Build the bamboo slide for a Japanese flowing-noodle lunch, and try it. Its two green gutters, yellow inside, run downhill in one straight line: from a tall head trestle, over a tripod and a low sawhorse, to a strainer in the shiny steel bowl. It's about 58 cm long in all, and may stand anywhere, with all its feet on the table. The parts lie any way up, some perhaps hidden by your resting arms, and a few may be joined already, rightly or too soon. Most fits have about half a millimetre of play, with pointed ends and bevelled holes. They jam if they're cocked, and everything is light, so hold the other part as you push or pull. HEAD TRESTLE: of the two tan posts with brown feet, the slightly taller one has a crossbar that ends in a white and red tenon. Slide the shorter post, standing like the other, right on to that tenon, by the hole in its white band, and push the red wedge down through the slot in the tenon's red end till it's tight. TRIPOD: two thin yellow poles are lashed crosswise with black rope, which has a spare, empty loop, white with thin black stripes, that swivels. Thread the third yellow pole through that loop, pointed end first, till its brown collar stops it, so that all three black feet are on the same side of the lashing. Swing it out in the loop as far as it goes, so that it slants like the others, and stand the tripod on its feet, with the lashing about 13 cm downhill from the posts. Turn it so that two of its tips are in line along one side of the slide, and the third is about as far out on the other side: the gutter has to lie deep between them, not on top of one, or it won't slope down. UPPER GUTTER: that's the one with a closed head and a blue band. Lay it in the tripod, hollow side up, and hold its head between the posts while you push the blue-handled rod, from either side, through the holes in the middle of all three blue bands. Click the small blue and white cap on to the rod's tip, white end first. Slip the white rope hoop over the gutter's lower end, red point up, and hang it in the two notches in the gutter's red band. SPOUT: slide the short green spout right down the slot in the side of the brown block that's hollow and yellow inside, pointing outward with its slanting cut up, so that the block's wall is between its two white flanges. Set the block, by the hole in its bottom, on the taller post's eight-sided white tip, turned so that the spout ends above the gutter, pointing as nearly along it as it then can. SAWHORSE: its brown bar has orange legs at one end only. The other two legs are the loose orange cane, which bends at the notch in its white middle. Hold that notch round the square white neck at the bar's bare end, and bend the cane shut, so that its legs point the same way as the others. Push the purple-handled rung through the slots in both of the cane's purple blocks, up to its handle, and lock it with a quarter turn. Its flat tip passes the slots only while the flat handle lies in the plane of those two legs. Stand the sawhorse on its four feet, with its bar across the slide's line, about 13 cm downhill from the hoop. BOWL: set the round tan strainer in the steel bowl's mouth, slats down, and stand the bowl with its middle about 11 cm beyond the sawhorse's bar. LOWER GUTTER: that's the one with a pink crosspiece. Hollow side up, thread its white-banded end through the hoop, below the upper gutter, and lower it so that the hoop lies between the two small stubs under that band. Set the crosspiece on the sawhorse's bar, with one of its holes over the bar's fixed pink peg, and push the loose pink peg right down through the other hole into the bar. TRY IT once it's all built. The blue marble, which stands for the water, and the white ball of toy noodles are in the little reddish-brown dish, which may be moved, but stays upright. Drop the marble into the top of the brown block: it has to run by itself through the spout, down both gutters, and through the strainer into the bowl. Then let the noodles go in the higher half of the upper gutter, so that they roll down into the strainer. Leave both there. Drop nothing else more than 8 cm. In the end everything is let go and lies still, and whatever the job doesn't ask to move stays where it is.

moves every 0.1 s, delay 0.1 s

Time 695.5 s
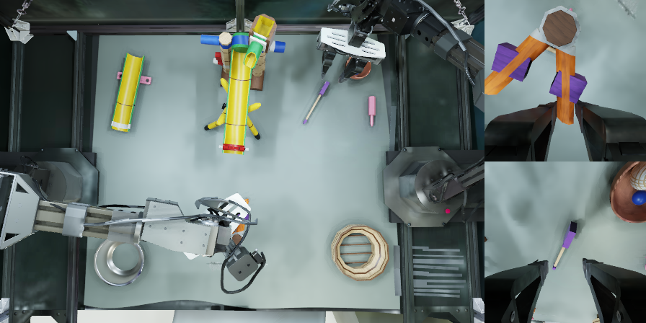C585 R558698318480591463404489526037 L488682235498600503576500565015

R508507509491517496500
R507507508491516496500
R505505505494510497500
R502504500497505499500
R500504497
